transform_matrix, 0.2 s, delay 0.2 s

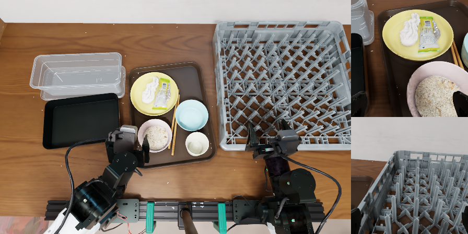R 243 -229 183, 99 9 -7, 9 -99 5, 91. L 220 163 132, 84 -12 -53, -13 -99 1, 77. Camera 63 34 786, 32 0 -95, 1 -100 0
right matrix: 0.068 0.093 0.993 0.243 0.060 -0.994 0.089 -0.229 0.996 0.054 -0.074 0.183; gripper: 0.091
left matrix: 0.527 -0.132 0.840 0.220 -0.058 -0.991 -0.120 0.163 0.848 0.014 -0.530 0.132; gripper: 0.077

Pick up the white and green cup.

left matrix: 0.782 -0.158 0.603 0.210 -0.103 -0.987 -0.125 0.061 0.615 0.036 -0.788 0.141; gripper: 0.060
